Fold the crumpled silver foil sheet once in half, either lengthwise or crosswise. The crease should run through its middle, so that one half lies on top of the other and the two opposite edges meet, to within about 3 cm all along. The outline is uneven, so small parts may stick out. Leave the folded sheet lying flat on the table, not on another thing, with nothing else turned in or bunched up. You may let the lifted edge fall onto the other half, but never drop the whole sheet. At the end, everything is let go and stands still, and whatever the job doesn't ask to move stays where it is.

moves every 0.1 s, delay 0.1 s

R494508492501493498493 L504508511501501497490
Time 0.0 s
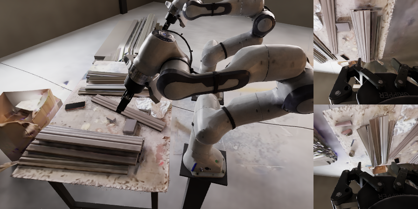C541 R504626575453587512474499403089e646585525 L461629396452587510479500402088e611585376

R488517484503486496493 L509516522503503495490
R482525477504480494487 L513523533504504493480
R477529473504477493494 L516527541505504491489
R481521482503483495494 L512519532504503493490
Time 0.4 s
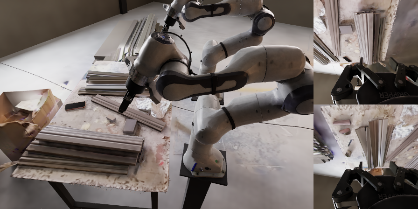C541 R501632569456589508489503401076e645582528 L464634403457589514476503403069e610585375

R480521483503483495493 L512519532504503493488
R480522483503482495493 L513520533504503493490
R483518486503484496494 L512518529504502493490
R481521483503484496493 L513521532504502493489
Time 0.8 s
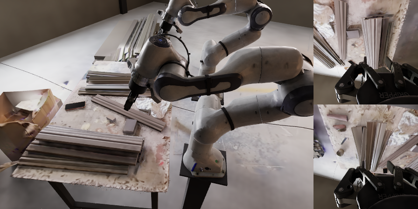C541 R496639563459591503506506400069e640577534 L467641411463591518473508404058e608584372

R479524481504483495494 L513523535504502493490
R480523482503484496493 L512522534504502493490
R479526481503484495494 L512525536504502494489
R478528480503483495494 L511526538504502494489
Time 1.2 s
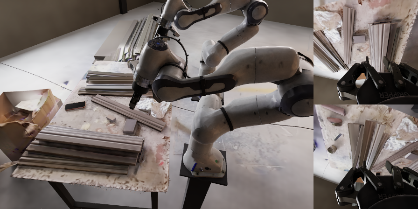C541 R492646556463593500521508403063e633572539 L472647420470593521471512405048e605582370

R478527480504483495494 L511527538504502494490
R476528480504483495493 L512528540504502494489
R475529480504484495493 L512529540504502494490
R474529479503483495493 L512530541504502494490
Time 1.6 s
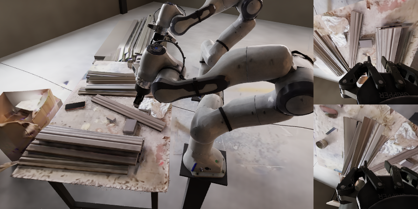C541 R487655549468595498536510407050e624567543 L476655430476594525468517407028e601579367

R479520487502488497500 L508522530503501496500
R478521486502488497493 L508522530503501496490
R478522485502487497493 L509524532503501495490
R476526481503485496494 L512528536504502495490
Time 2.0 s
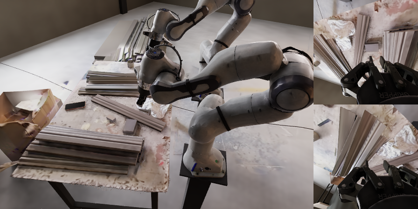C541 R483663544472596496548511413043e613562545 L479663439481594528467521408018e594574366

R480520485502488496500 L509523529503501496500
R478523484502488496494 L510525530502501495489
R477525483502487496493 L510527532503501495490
R475529480502485496493 L512530536503501494490
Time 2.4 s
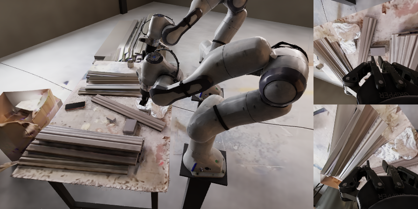C541 R479670539476597496559511420037e601559545 L482670447485594531466525409007e586569367

R480522484501489497500 L509524528502501495500
R479525484501488496500 L509526528502501495493
R478526483501487496500 L508528530503501495493
R477528481501485496500 L509529532504502495493e453481526
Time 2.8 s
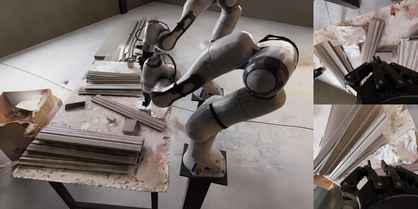C541 R475678534481598496569511428037e589558544 L486678455490594534466529410001e575564370

R476532479501484495500 L509533534503503494500e446481532
R475535479502483495500 L508536533503504493500
R477532482502485495500 L505532531502504494500
R476533482502483495500 L504534531503504494500
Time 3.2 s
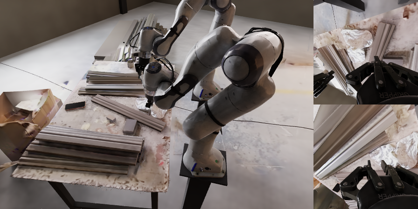C541 R471688528486599496580509441037e577559540 L491687463497593538466534413000e562560377

R477534482502482495500 L503536532503504493500
R479528485502485496500 L501530526502504495500
R480527485502485496500 L499530524502504495500
R482525485502485496500 L498527522502503496500
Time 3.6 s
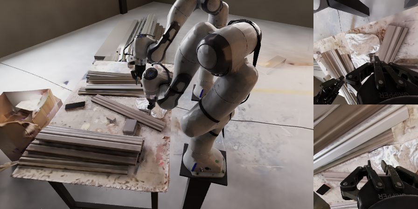C541 R467697524492600498589506455037e564561536 L494696471505591541465540415000e549558388

R484523485501486496500 L498525521502503497500
R487517487500489497500 L497519516501503498500
R489515489500491497500 L498516514501503498500
R491512490500491497500 L498513513502502497500
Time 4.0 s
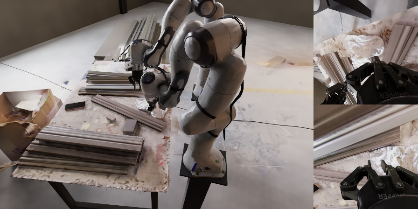C541 R464703521495600499594504466037e556564533 L495703475509591541465541416000e543558398

R492510491500492497500 L499511512503502497500
R493509491500493497500 L499510511503502497500
R494508492500493497500 L500510511502502497500
R494508493500494497500 L500509510502502497500
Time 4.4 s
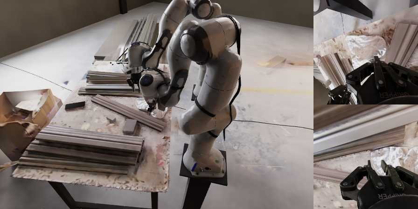C541 R462706520497600500596503472037e553566531 L495706477511590543465544417000e541559403

R495508493500494497500 L500509510502502498500
R495507493500494497500 L500509510502502498500
R496505494500495497500 L499506508
R497502495500497497500 L499504507
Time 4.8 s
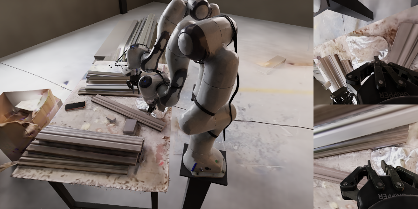C541 R461709519498600501597502477037e550567530 L496708478514589543465545418000e540560407

R497500497500498498500 L498502506
R498499497 L499500505
R499499497 L499500504
R499499497 L499500504
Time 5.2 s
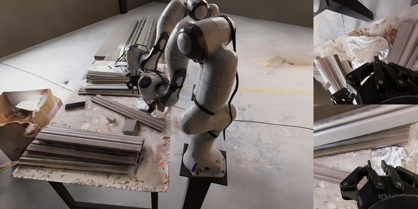C541 R461709518499600501597501477037e550567530 L496708479514589543465545418000e539560408

R499499498 L499500503
R498500498 L499501502
hold
hold
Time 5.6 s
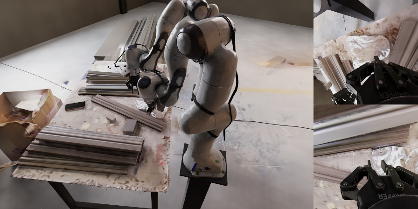C541 R461709518500600501598500479037e549568530 L495708480514589544464546419000e539560408

hold
hold
hold
hold
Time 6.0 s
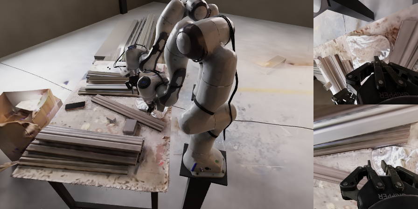C541 R461709518500600501598500479037e548568529 L495709480515589544464546419000e539561409

hold
R501513499 L500503500
R501524498499499500500 L500507500
R500530498 L500509500
R498532499 L500512500
R496529500 L499513501
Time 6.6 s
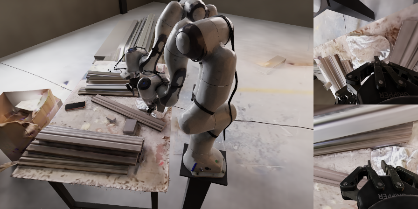C541 R462715517501600501598499480037e545570528 L495710479514588545464547419000e538561411

R495523501 L499513501
R495516502 L499513501
R495510502 L500513501499499500500
R495507503 L500512501
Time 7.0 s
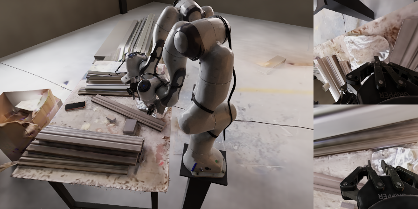C541 R462722517502600501598498480037e541573527 L495714479514588545465547419000e537562414

R495504503 L501512501
R496503503 L501512501
R496503502 L501512501
R496503502 L501510501
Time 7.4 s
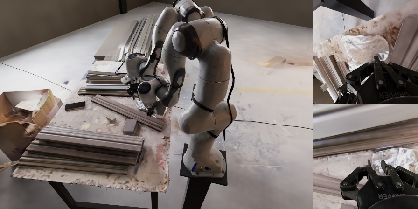C541 R462722517502600501598498480037e540574526 L495716479514588545465547419000e536564417

R496503502499500502484 L502507501
R496502503499500502484 L502504501
R496502503499501502485 L503502501
R497502503 L503501501
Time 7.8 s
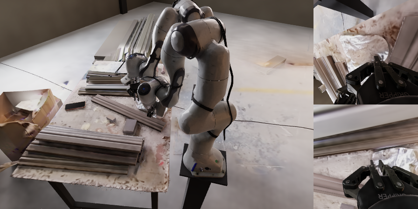C541 R462722516502600501598498480021e540574527 L494718480514589544465546418000e535565419

R497502503 L503500501
R498502502 L502500500
R499502502
hold
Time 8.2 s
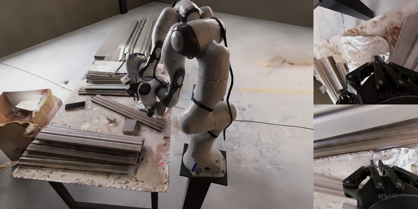C541 R460723517500600500598500479021e540574527 L495718480514589544465546419000e535565420

L499500498
L499500498
R502500500
R502500500500499500480
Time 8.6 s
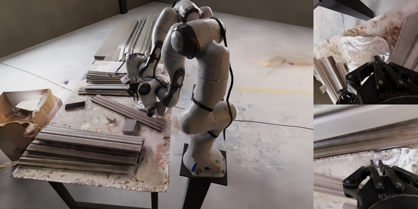C541 R460723517500600500598500479021e540574527 L495718480514589544465546419000e535565420

R502500500500499500480
R502500500500500500480
R503500501500500499492
R502500500500500499492
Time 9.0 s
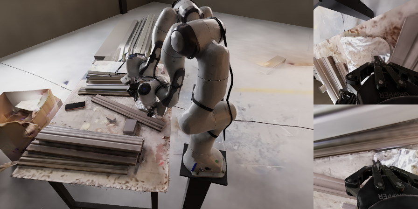C541 R460723517500600500598500480009e540574527 L495718480514589544465546419000e535565420

R502500500500500499492
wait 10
L500504500
L500508500
L500511500
L500513501
L498513501
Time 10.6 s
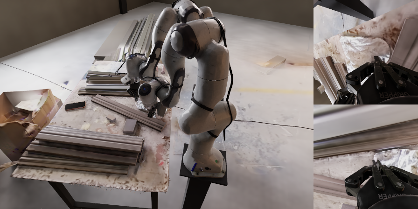C541 R461723517501600500598499480009e540574527 L496720479514589544467546418000e535565421

L497513503
L495512504
L495512506
R500492500502500500492 L495512506
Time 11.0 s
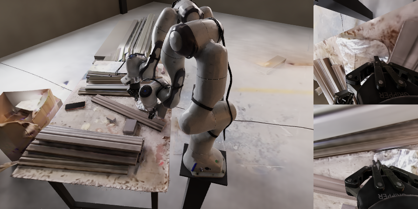C541 R461723517501600500598499480009e540574527 L496722479514589543467545417000e534566422

R500485500 L495514505
R502477499504501500492 L496514504
R502470499506501501492 L496514504
R502463498507501502492 L496514504
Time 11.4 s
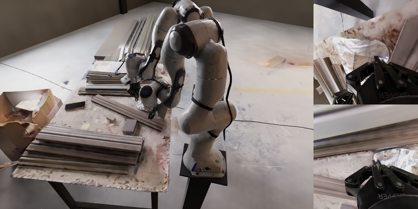C541 R462721517503600501598497480009e541573527 L496722479513589544467546418000e534566423

R503460498508502502492 L496514503
R507458498508503502492 L497514503
R510457498508504502492 L497514503
R515457497508505502492 L497514503
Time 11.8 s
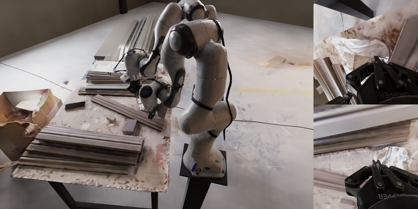C541 R464712515505600506598496479009e547569528 L496722479513589544467546418000e534566423

R520457496509506502492 L497514503
R526458494509507503492 L497514503
R531459493508508503492 L497514503
R536463491507508503492 L497514503
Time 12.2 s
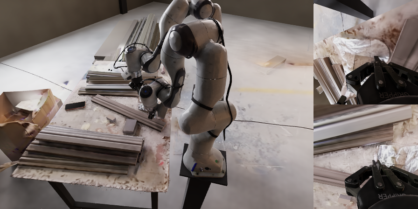C541 R471702512508599512597495474009e556565529 L496722479513589544467546418000e534566423

R539466490506509504492 L497514503
R529474493505507504492 L497514503
R531479492505507505492 L497514503
R534483490504508505492 L497514503
